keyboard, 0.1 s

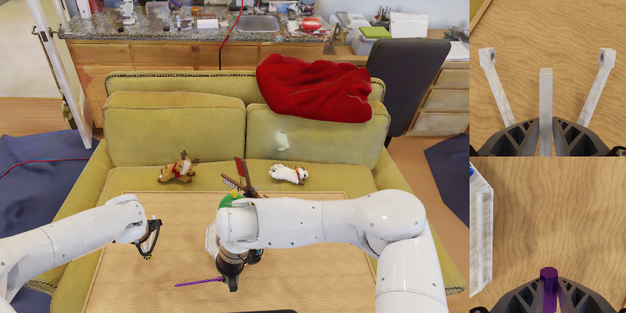R -16 884 435, -11 99 4, 14 5 -99, 12. L -287 882 571, -11 90 43, 92 -7 39, 9. Camera 979, 1 68 74, 100 -2 0

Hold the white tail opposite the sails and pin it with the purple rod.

R> d14 r6 s1 i1 e3 x12 L> d6 r2 s4 i2 e2 x9
